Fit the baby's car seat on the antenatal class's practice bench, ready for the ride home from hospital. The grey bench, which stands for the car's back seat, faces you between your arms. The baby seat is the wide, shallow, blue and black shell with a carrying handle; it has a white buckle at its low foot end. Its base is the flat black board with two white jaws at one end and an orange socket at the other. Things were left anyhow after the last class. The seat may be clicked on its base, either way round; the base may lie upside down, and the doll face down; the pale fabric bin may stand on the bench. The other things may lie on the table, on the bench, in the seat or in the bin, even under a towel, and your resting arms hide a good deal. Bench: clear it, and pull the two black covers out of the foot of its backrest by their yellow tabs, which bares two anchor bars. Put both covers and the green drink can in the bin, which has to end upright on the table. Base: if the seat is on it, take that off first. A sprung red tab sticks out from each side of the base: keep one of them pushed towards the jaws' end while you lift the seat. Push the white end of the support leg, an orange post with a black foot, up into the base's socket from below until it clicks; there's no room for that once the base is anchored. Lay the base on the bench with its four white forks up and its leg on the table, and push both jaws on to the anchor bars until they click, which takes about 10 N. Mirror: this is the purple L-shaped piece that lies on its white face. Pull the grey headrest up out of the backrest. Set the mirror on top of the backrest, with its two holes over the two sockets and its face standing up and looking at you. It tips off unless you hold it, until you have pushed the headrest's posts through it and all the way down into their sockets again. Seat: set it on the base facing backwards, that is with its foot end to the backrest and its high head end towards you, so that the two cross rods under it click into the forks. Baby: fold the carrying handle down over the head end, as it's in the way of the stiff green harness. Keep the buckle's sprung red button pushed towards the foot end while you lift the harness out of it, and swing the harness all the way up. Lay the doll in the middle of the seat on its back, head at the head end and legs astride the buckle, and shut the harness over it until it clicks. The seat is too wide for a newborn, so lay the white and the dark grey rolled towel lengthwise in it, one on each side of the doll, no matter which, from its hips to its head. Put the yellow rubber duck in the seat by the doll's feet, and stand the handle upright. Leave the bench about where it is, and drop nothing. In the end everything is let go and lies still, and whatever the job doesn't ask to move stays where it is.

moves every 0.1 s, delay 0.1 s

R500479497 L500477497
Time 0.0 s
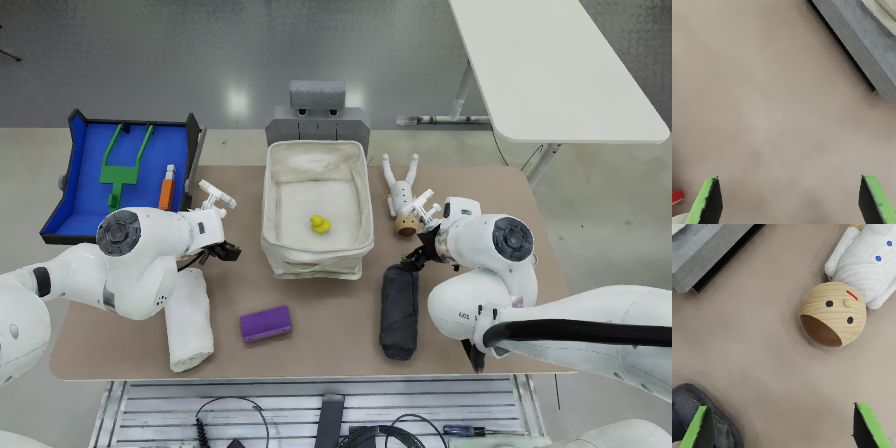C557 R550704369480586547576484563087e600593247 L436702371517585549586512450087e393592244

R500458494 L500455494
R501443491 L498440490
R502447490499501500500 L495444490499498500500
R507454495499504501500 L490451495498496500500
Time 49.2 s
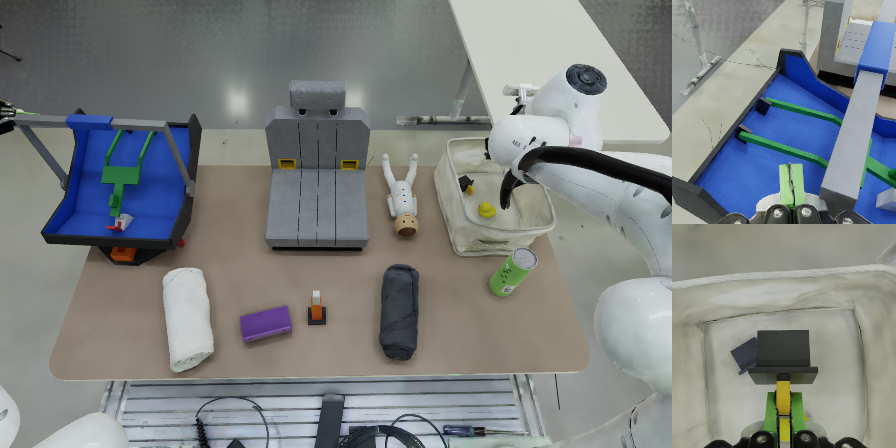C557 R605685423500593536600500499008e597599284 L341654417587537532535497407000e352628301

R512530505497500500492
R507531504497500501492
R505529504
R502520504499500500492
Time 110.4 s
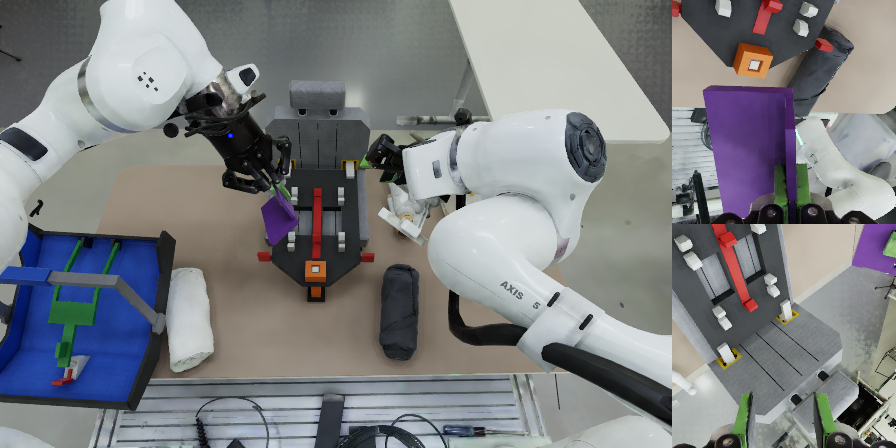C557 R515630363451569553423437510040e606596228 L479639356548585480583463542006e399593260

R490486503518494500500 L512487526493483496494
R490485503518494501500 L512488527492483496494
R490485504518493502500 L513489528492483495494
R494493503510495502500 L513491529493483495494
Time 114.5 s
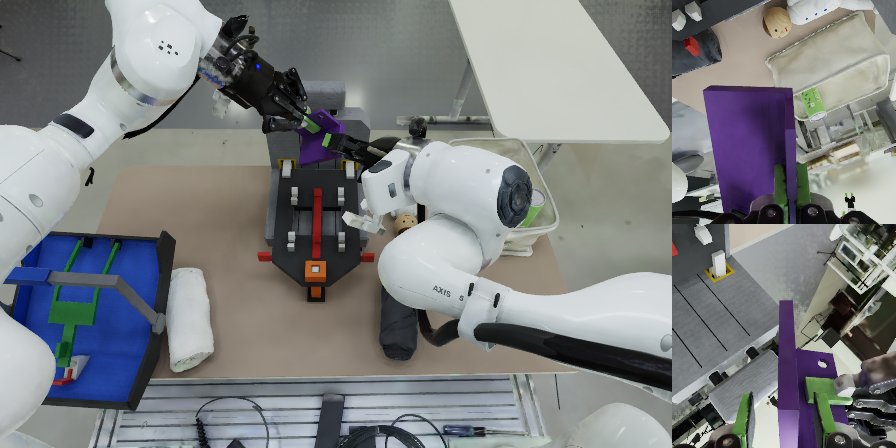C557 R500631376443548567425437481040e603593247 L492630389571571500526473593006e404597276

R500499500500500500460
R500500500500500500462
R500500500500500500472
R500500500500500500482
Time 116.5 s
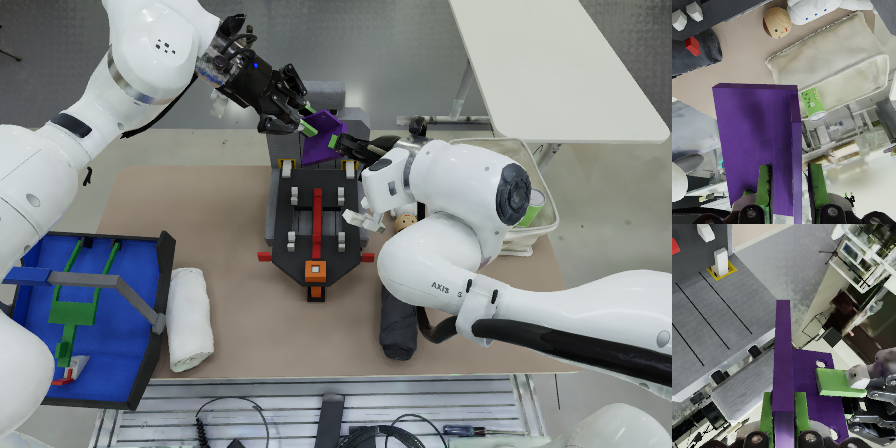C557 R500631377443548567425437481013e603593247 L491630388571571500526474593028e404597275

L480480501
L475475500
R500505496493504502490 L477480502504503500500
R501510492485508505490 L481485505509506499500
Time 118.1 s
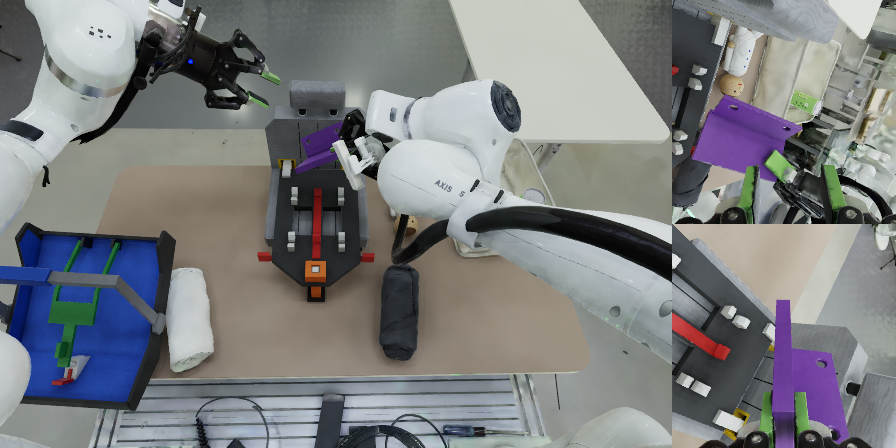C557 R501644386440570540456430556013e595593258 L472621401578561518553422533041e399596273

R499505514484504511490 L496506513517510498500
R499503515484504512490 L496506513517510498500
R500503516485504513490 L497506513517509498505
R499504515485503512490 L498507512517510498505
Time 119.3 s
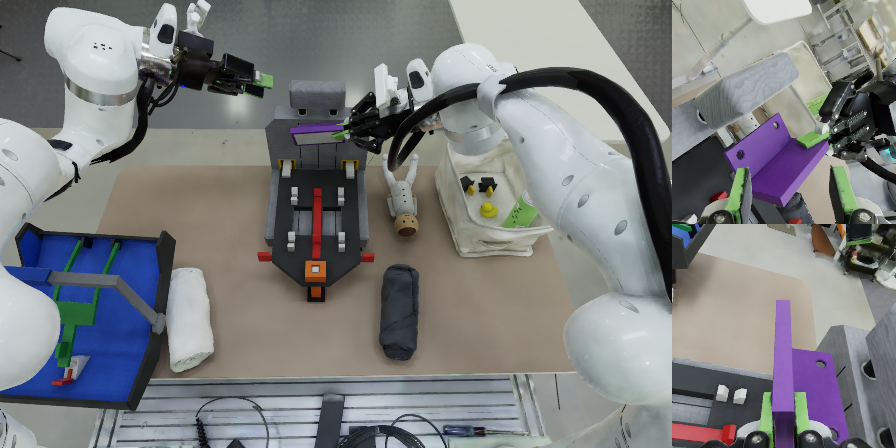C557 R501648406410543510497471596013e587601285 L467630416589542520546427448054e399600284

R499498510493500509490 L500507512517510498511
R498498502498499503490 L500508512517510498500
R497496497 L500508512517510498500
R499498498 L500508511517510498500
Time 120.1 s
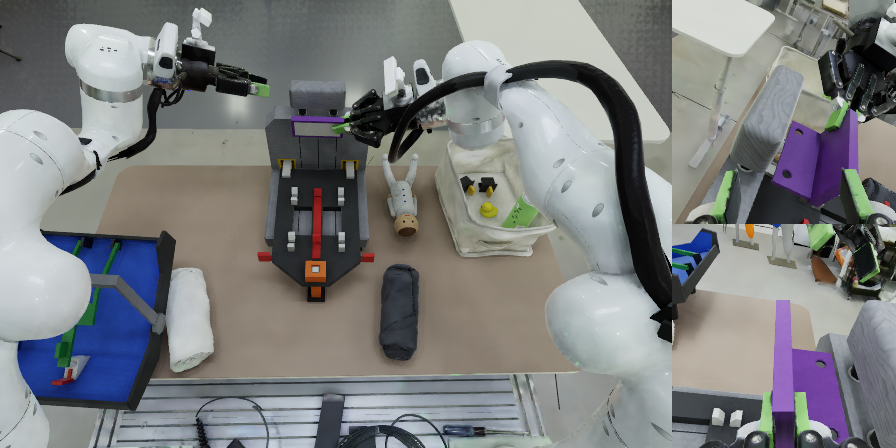C557 R500648410406534507500479598013e587604291 L467638425594531511522464410066e398609298

L500504507510506498500
L500504507508505499500
L501503505510506499500
L501505507510507499500
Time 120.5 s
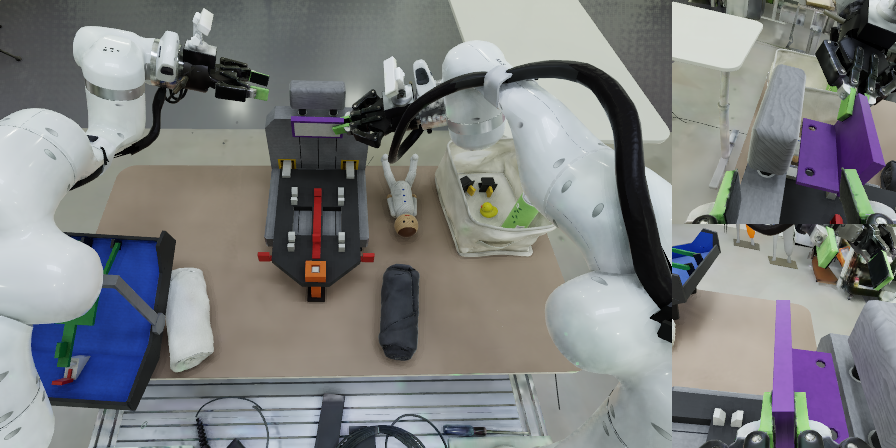C557 R500648410406534507499480598013e587604291 L467640428596528506512480403066e398614304

L499505506505504499500
L500502504505503499500
L501501503508504499500
L501505505509505499500
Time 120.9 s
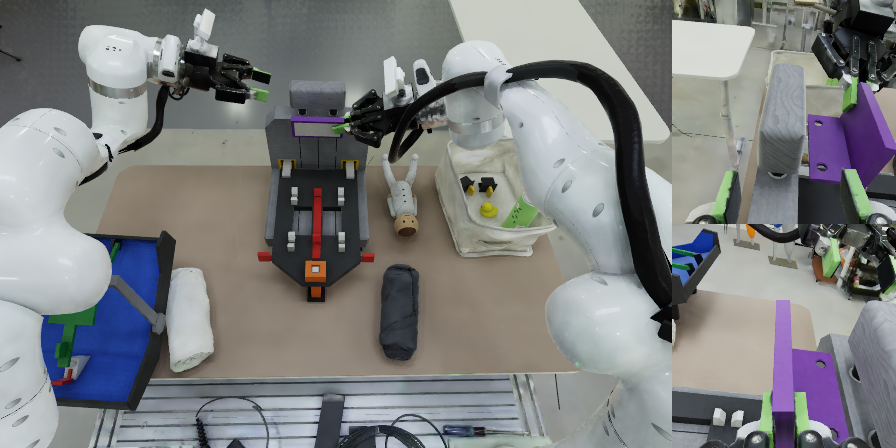C557 R500648410406534506499480598013e587604291 L467641430596527503506491401066e397619309

L499507506508505499500
L500502504504503500500
hold
hold
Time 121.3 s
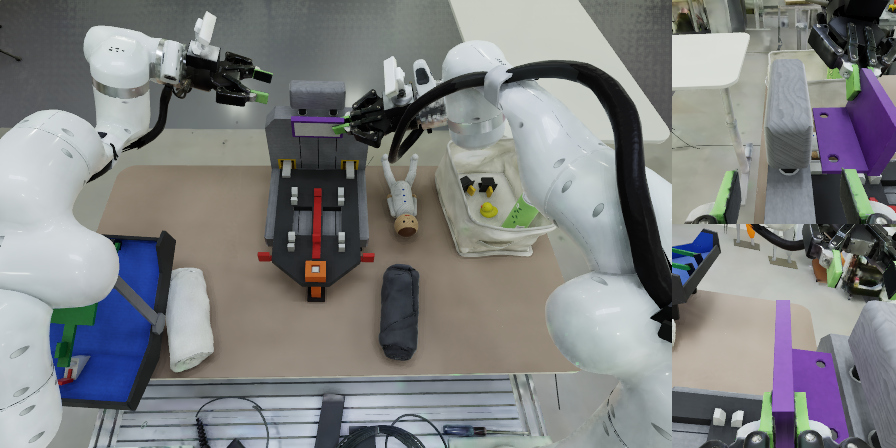C557 R500648410406534506499480598013e587604291 L467643432596526500501499400066e397623312

hold
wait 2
L514502499
L525503500
L525503501
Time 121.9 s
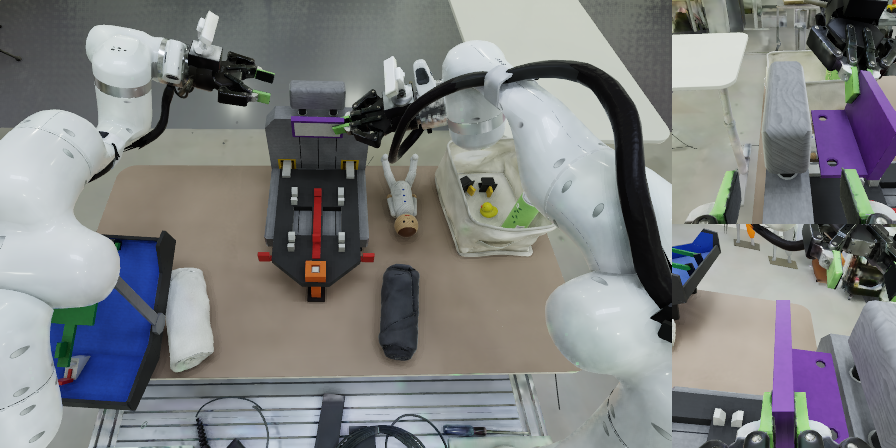C557 R500648410406534506499480598013e587604291 L470643432596526500500499400066e397623312

L518503502
L511503501
L514504501
L515503501
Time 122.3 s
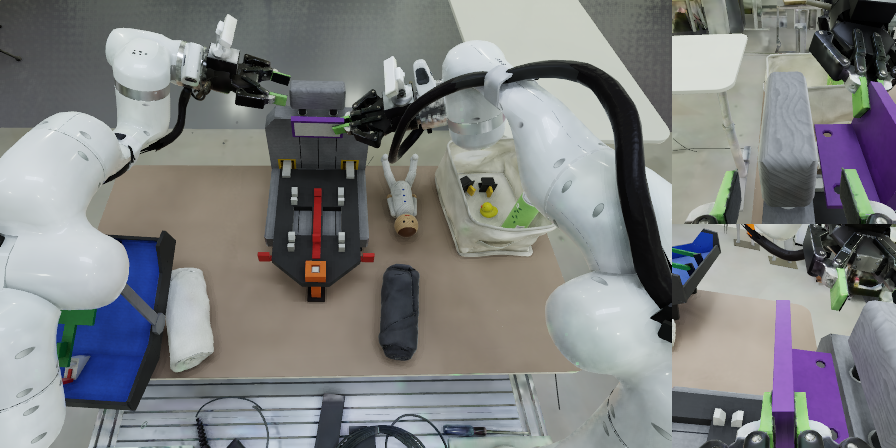C557 R500648410406534506499480598013e587604291 L477645432596526500500499400066e400624313

L510502501
L505501501
L505502501
L507502501
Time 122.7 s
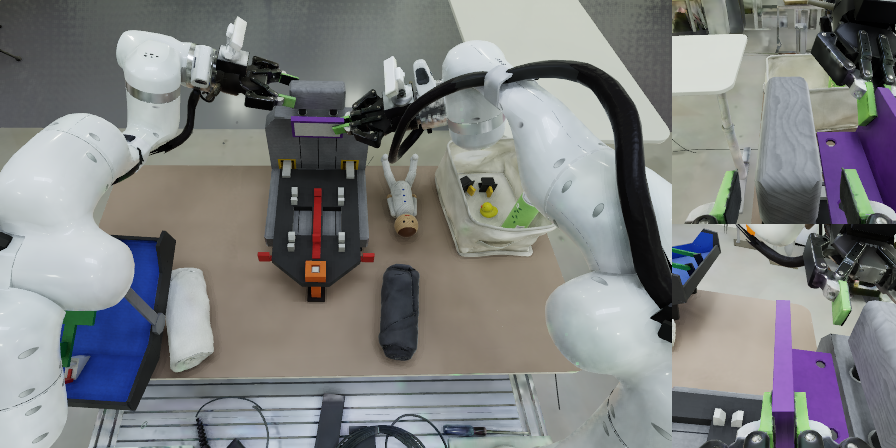C557 R500648410406534506499480598013e587604291 L481646432596526500500499400066e402624313

L508502501
L508502501
L504501501501500500460
L501500501501500500460
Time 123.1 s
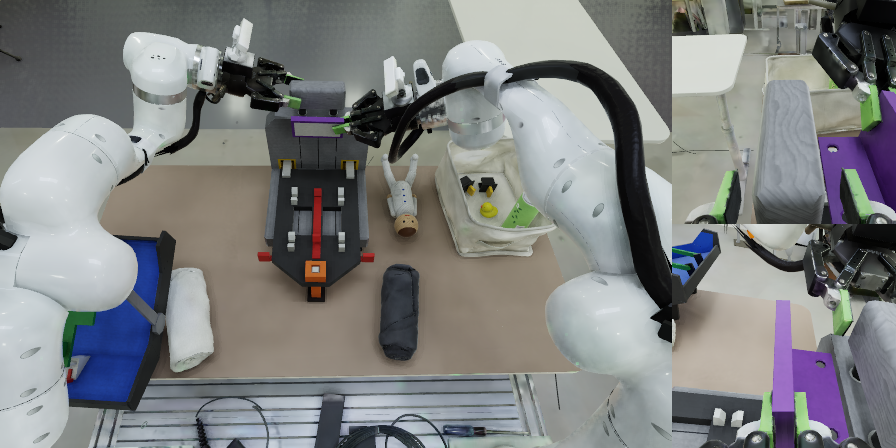C557 R500648410406534506499480598013e587604291 L484646432596526500500499400065e403625313

L500500501500500500460
L500500501500500500460
L500500501500500500460
L500500500500500500460
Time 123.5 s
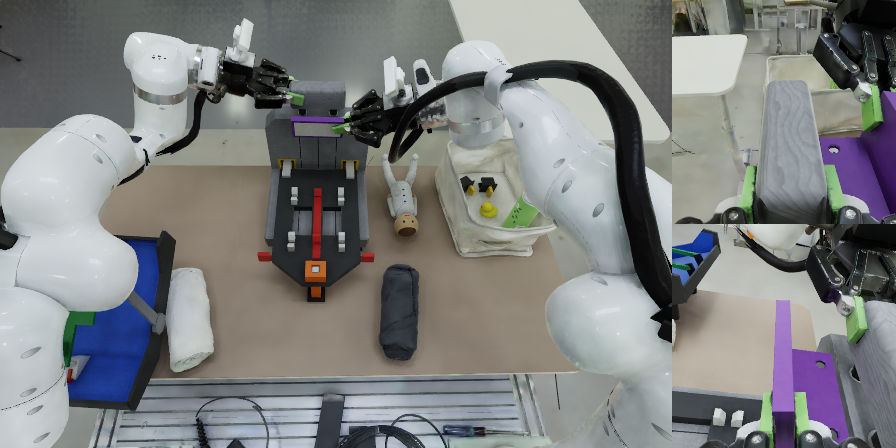C557 R500648410406534506499480598013e587604291 L484646432596526500500500400041e403625313

L500500500500500500460
L500500500500500500460
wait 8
L500494500
L500489500
L500478500
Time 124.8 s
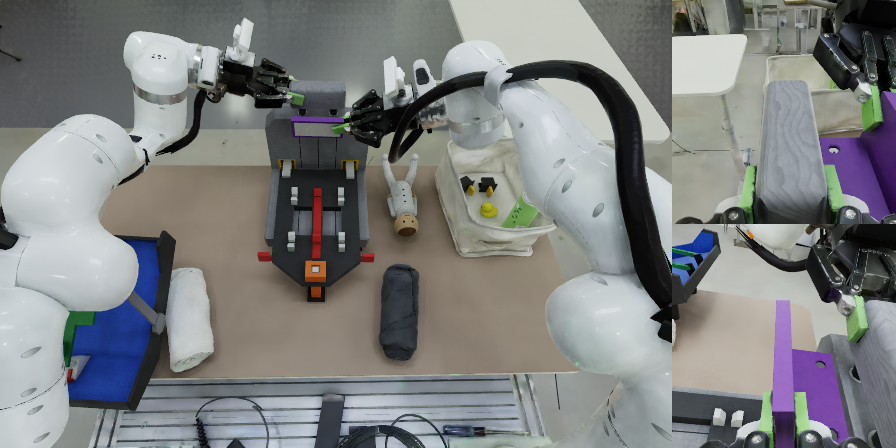C557 R500648410406534506499480598013e587604291 L484645432596527500500500400041e403625313

L500472500
L500467500
L500466500
R500500510501500499490 L500480500
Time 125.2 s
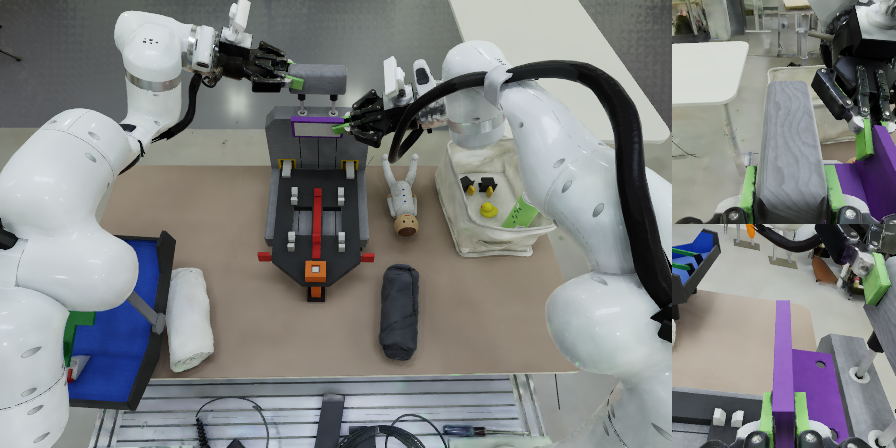C557 R500648410406534506499480598013e586604291 L484634432596527500501500400041e403625314

R500499521502500498490 L500494500
R499500526
R499501523500500498490
R500503515 L500496499
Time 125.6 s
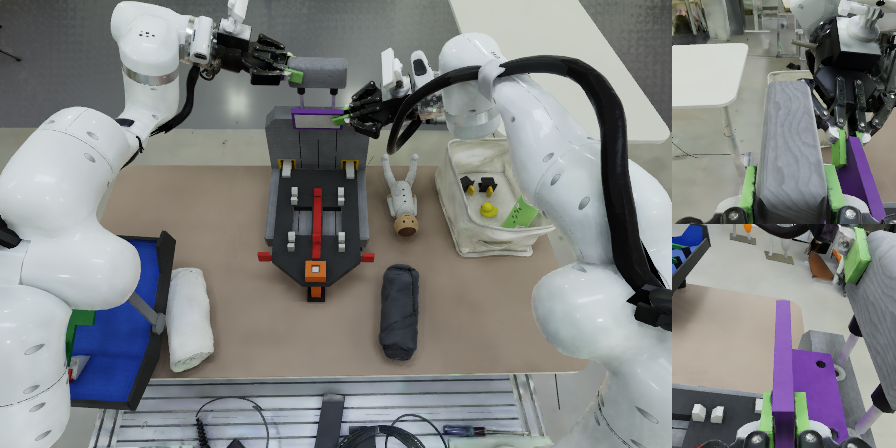C557 R500648417407536507499478598013e585607296 L484632432596527500500500400041e403626314

R500503511 L499498500
R499504505 L500504500
R499502502 L500508500
L500507500
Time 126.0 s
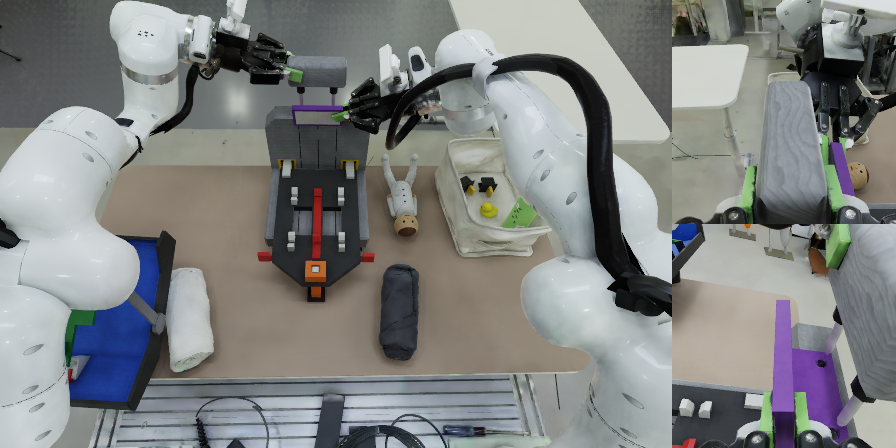C557 R500649420407537507499478598013e584610299 L484632432596527500500499400041e403626314

L500504500
L500504499
L500505500
L500506500
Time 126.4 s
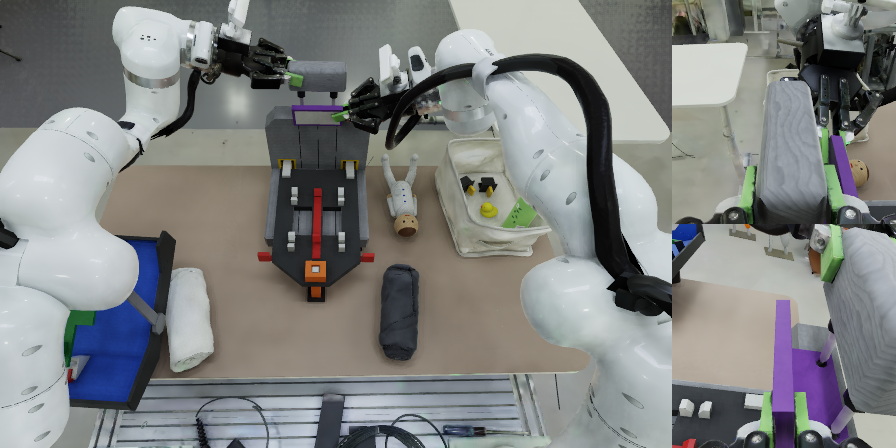C557 R500649420407537507499478598013e584610299 L484635432596527500500499400041e402626314

L500505501
L500506501
L499504501
hold
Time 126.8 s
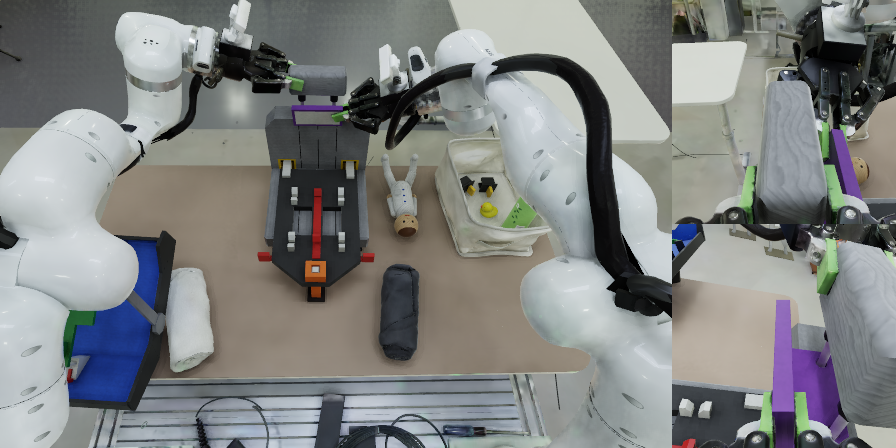C557 R500649420407537507499478598013e584610299 L484637432596526500500499400041e402626314

hold
hold
L500507501
L500513501
L499514501
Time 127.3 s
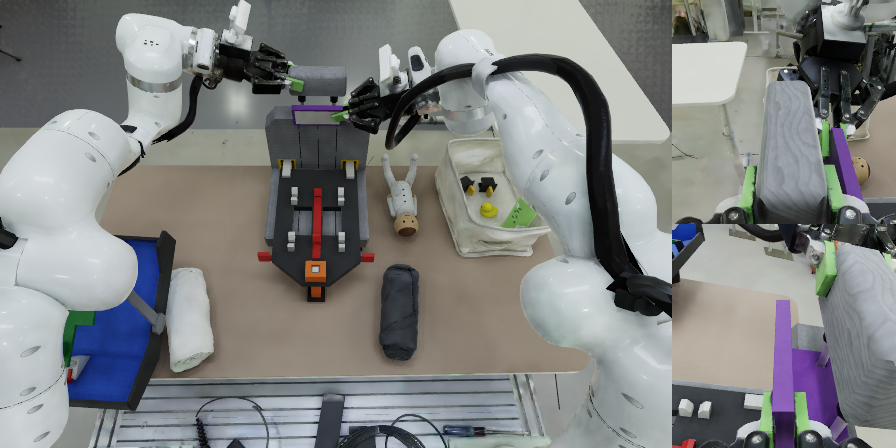C557 R500649421407537508499478598013e584610299 L484637432597526500500500400041e402625314

L500515500
L500509500
L500509500
L500510500
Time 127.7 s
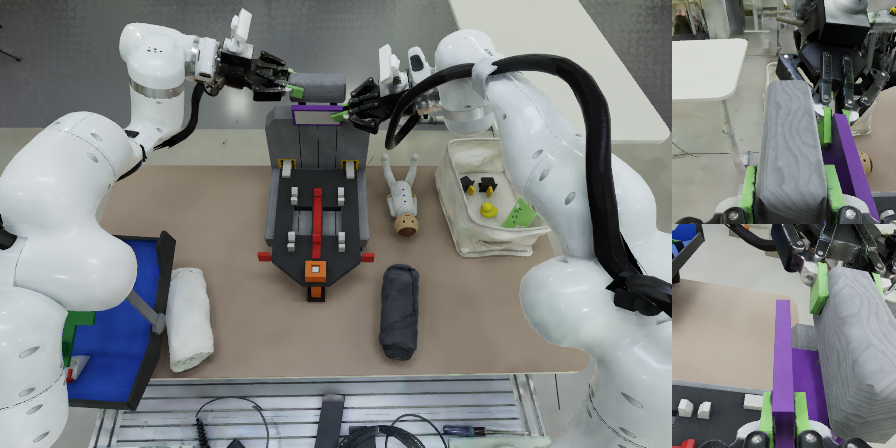C557 R500649421407537507499478598013e584610299 L484642432597526500500500400041e402625313

L500509500
L501508500
L501509500
L501507500
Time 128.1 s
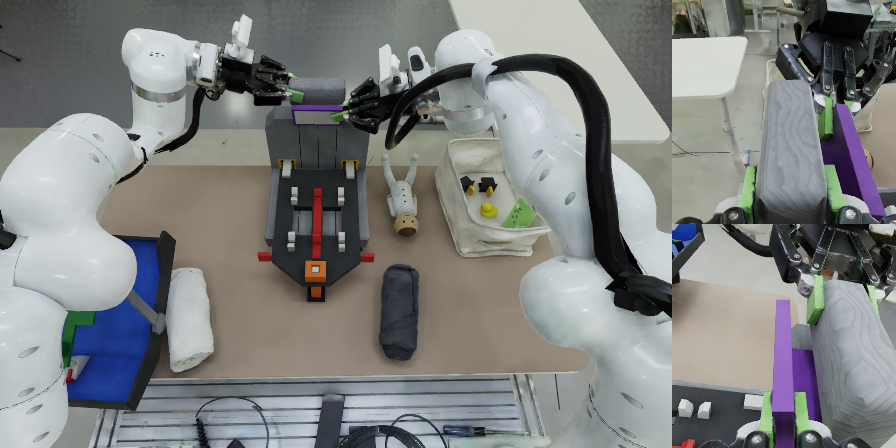C557 R500649421407537507499478598013e584610299 L484645432597526500500500400041e402625313

L501505500
L501505500
L501505500
L501505500
L501505500
L501505500
L501505500
L501505500
L501505500
L501505500
L501505500
L501505500
R501500500500499500514 L501503500500500501514
R501500500500499500507 L501501500500500501511
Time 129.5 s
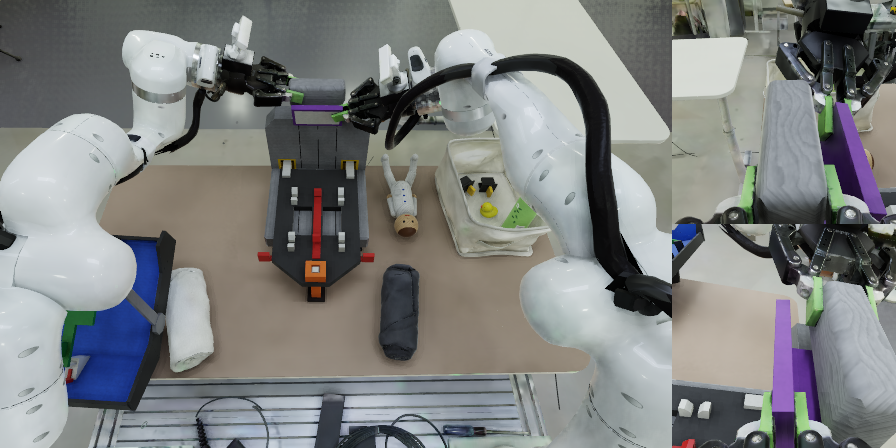C557 R500649421407537507499478598013e584610299 L484645432597526500500500400041e402625313

R501500500500499500507 L501501500500500501511
R501501502 L500498500500500500506
R514497501 L485494500
R527491499 L471490500
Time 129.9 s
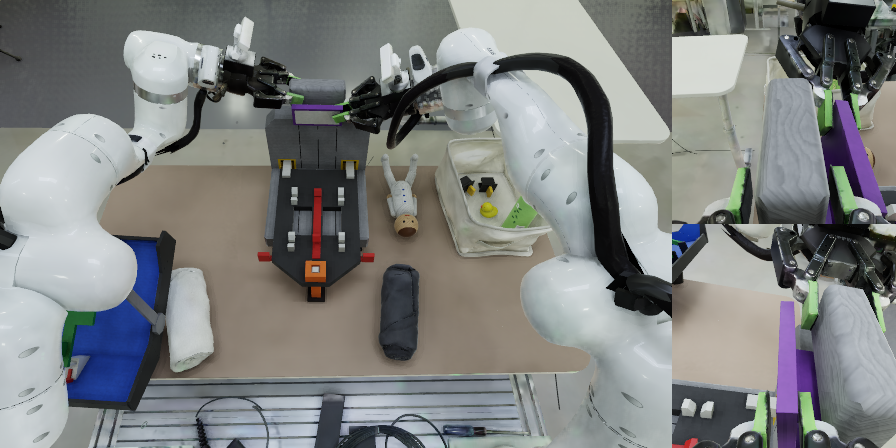C557 R501649420407537507498478598020e585610299 L484646432596527501501500400052e402625313

R537486496 L461488498
R536487493 L462489497
R517495496 L470494489500501506500
R504500499 L472496482500501511500
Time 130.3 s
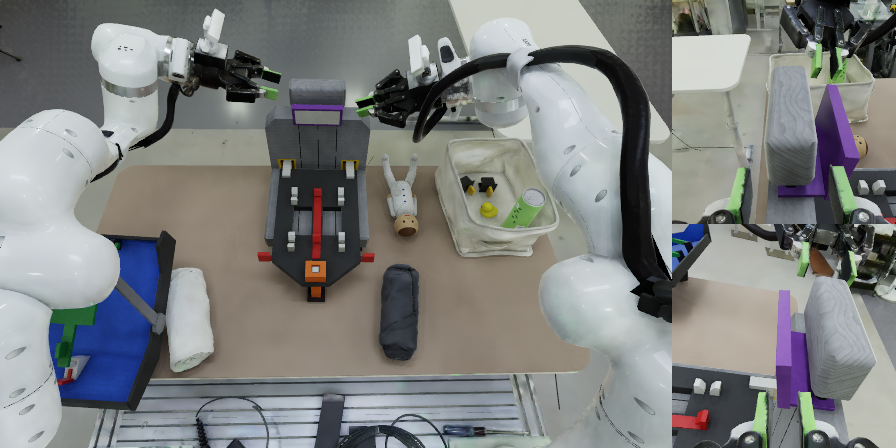C557 R514643420407537507499478598020e589607297 L469642432596528501501500400052e397622311

R497502501 L472495475500501513500
R499502502 L472497475501500513500
L473501475501500513500
L474499474501501513500
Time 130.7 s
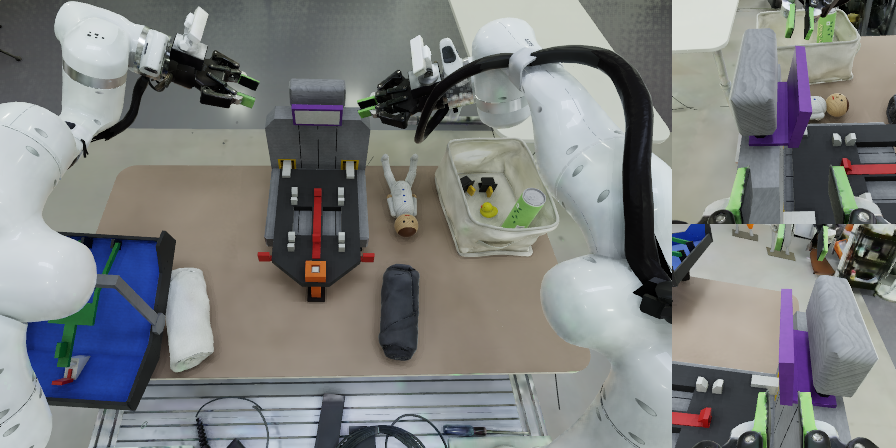C557 R514644419407537507498478598020e589607296 L458641423589545500500501400052e395613303

L475498473500501513500
L474500473500500513500
L474500473500500513500
L475499473501500514500
